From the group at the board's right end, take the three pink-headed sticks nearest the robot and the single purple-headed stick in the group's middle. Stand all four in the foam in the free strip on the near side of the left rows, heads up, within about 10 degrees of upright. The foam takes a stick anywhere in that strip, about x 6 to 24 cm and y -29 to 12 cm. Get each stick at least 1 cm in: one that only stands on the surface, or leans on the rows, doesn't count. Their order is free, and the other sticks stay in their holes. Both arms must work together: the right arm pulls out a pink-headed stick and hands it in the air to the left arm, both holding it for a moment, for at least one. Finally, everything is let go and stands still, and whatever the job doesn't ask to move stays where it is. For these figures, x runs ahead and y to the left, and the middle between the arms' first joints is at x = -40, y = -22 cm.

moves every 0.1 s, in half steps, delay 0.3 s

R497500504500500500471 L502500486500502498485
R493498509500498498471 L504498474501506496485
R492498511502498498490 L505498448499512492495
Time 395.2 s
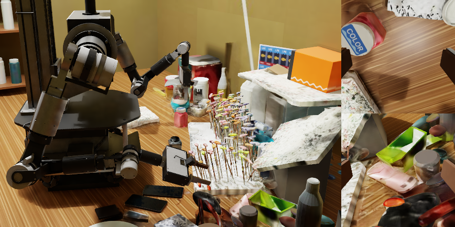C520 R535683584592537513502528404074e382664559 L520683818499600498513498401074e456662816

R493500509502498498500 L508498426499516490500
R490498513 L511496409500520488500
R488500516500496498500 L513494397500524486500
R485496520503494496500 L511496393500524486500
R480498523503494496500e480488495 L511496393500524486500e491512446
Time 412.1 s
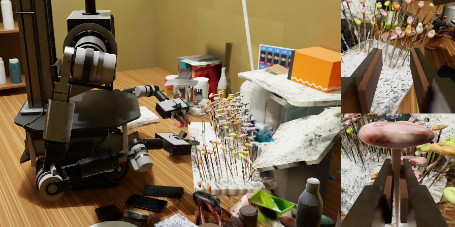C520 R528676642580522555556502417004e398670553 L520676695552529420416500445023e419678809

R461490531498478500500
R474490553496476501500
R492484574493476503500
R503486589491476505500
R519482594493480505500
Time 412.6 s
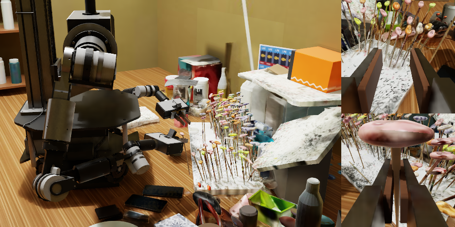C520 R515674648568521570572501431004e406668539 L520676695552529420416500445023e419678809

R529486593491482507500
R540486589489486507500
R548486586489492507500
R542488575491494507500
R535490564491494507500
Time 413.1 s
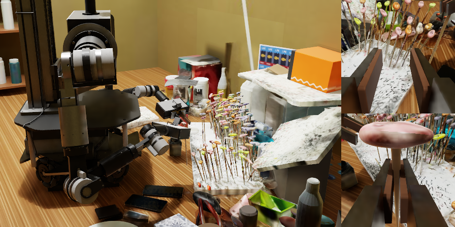C520 R519672670552533579583500445004e423676554 L520676695552529420416500445023e419678809

R526492544493496503500
R516492529498496502500
R508498513
R504498503
hold
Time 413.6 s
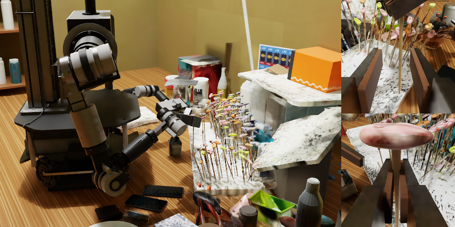C520 R528671686545542578586500450004e441680574 L520676695552529420416500445023e419678809

hold
L503504492
L508510487
L518518476
L523522467
L523520465500502502500
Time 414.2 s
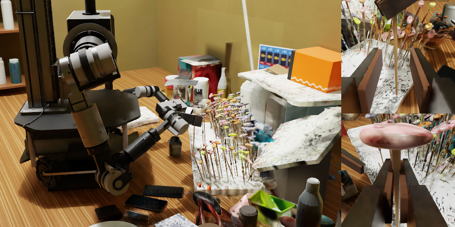C520 R529670687545543579587501450004e443679576 L521677694552529420416500445023e421678807

L523518465
L521512469e503502452
L518510472e497502451
L513506482
L508502489
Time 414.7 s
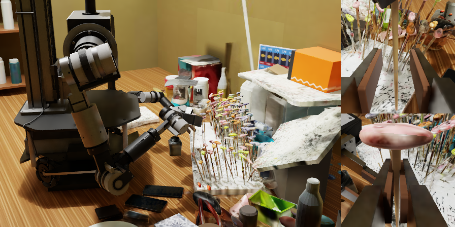C520 R529670687545543579587501450004e443679576 L527683684551530420416500446023e425678800

L503500494500500500482
L502500500500500500482
hold
hold
hold
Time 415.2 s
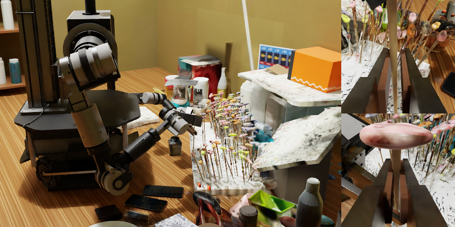C520 R529670687545543579587501450004e443679576 L528684682551530420416499446005e425678795

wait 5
R500500500500500500523
R500500500500500500523
R500500500500500500506
hold
hold
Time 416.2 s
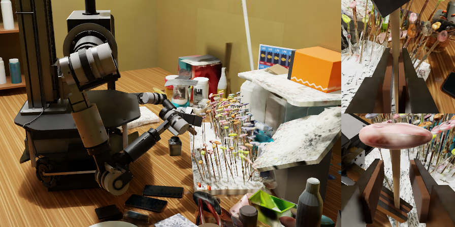C520 R529670687545543579587501450024e443679576 L529684682551530420416499446003e426678795

hold
R495496493
R492492489
R485492476500502498500 L500500512500498498500
R479492463502504498500 L501502522
R469506449505506497500 L502504545500494500500
R462516438507510495500 L505504567500490500500e462506523
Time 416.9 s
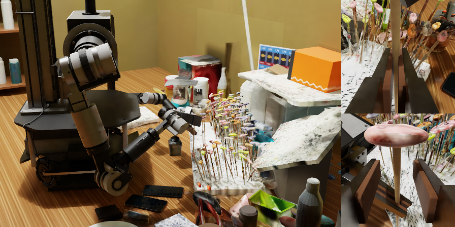C520 R527669685545542579587500450027e441679573 L529683682552530420416499446003e425678796

R457536433509512493500 L504508585500490500500e460504539
R453550431511514492500 L506508598500488500500
R460560426509518491500e384462421 L506508602500488500500
R470562425506520489500e405458430 L504508602500488500500
R484564425502520488500 L502508601500486500500
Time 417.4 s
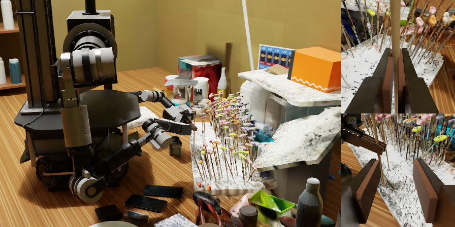C520 R519673670555533577582499442027e422677557 L530684700558529424421500439003e417679804

R497564425498522488500 L500506601500484500500
R505554436493520489500 L500506601500484500500
R510546447493516491500 L502504601500484500500e460488551
R508532461497512493500 L515500591500486502500
R503520476497508495500 L529498583500488502500
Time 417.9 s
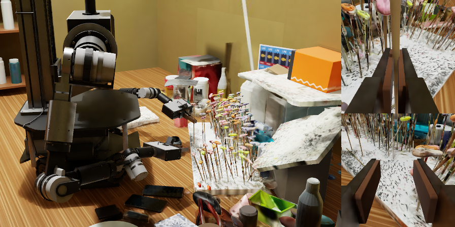C520 R515688649573522564567491427027e402668540 L531686728568528433430501429003e407678818

R501510490 L541498564500490500500
L550502548500492500500
L544512531
L536522517500498500500
L519532509
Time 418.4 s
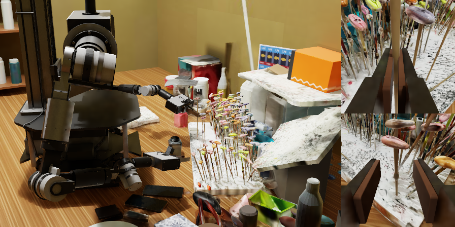C520 R517694642579520557560485422027e398666539 L540686751576529442439500421003e405675828

L506538503
L500538500
L500534500
L500528500
L500524500
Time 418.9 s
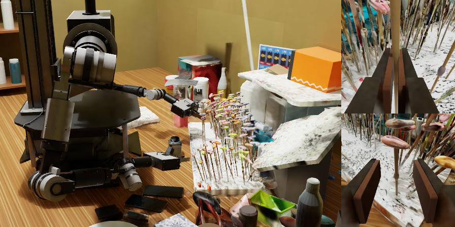C520 R517694642579520557560485422027e398666539 L545693754577528442440500420003e410673831

L500516500
L500508500
L500504500
hold
hold
